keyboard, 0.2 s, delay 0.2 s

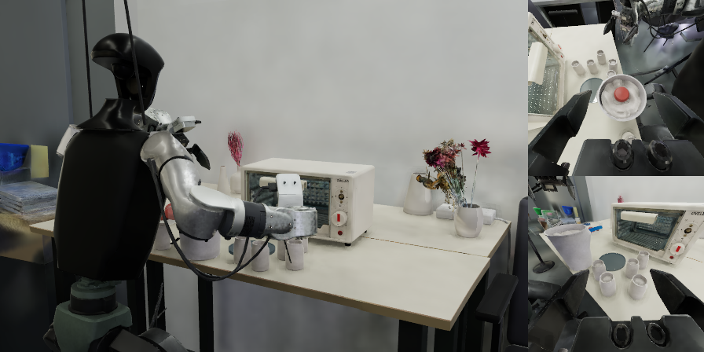R 27 288 1055, -21 21 95, 98 2 21, 81. L -169 205 1217, 58 60 -56, -68 -2 -73, 81. Camera 412, 0 18 98, 100 0 0

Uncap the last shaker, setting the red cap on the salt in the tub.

L> s1
